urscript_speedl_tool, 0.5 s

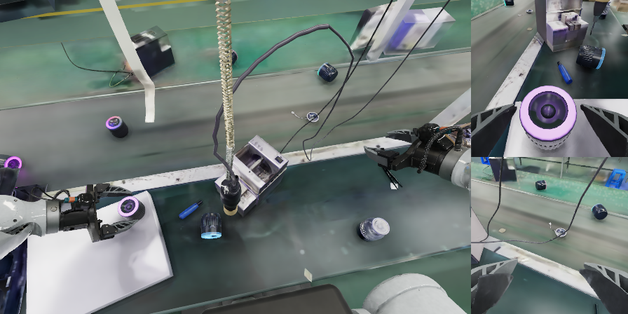R 386 532 335, -43 57 70, 85 -2 53, 79. L -290 634 190, 74 60 30, 38 0 -92, 78. Camera 726, 0 88 48, 100 0 0

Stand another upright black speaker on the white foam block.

speedl(in_tool([0.000, 0.000, 0.000, 0.00, 0.00, 0.00]), a=5) # right
rq_move(0) # right
speedl(in_tool([0.003, -0.015, -0.073, 0.06, 0.00, -0.08]), a=5) # left
rq_move(1) # left
